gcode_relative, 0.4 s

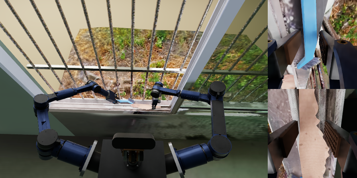R 462 -176 51, 0 0 -100, -100 5 0, 39. L 526 143 28, 21 -42 -88, 98 13 17, 28. Camera -148 7 1216, 56 -1 -83, 2 -100 2

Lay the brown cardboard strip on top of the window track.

T1 G91 G1 X1.4 Y-3.4 Z1.8 A0.0 B0.0 C0.0 S35.7
T2 G91 G1 X0.4 Y0.9 Z4.2 A0.0 B0.0 C0.0 S28.0
